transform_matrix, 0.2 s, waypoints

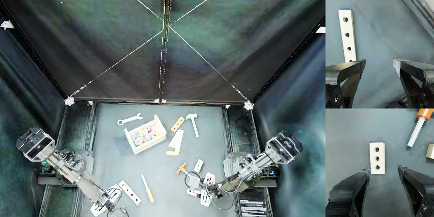R -112 -205 72, 9 33 -94, 95 -32 -2, 41. L -173 229 107, -7 -11 -99, -72 70 -3, 42. Camera -225 26 1227, 45 -3 -89, 1 -100 4
right matrix: 0.305 0.948 0.094 -0.112 0.889 -0.319 0.329 -0.205 0.341 -0.017 -0.940 0.072; gripper: 0.041
left matrix: -0.693 -0.717 -0.073 -0.173 -0.708 0.697 -0.114 0.229 0.133 -0.028 -0.991 0.107; gripper: 0.042

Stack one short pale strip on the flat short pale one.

right matrix: 0.296 0.950 0.100 -0.110 0.894 -0.312 0.321 -0.211 0.336 -0.006 -0.942 0.090; gripper: 0.042
left matrix: -0.694 -0.716 -0.073 -0.173 -0.708 0.697 -0.113 0.229 0.132 -0.027 -0.991 0.107
